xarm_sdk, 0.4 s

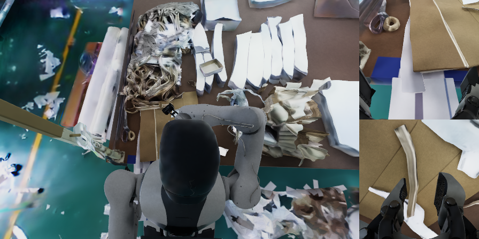R 381 30 92, 20 18 -96, 72 -69 2, 41. L 99 264 71, 99 0 -17, 0 -100 1, 121. Camera 22 9 1166, 33 2 -94, 3 -100 -1
right.set_servo_cartesian([380.6, 30.2, 91.7, 178.7, -15.3, 46.6])
right.set_gripper_position(286)
left.set_servo_cartesian([99.0, 264.4, 71.0, 178.0, -80.3, 2.2])
left.set_gripper_position(850)

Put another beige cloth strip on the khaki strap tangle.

right.set_servo_cartesian([359.6, 23.7, 70.5, 179.8, -12.0, 48.4])
right.set_gripper_position(287)
left.set_servo_cartesian([99.0, 264.4, 71.0, 177.9, -80.3, 2.3])
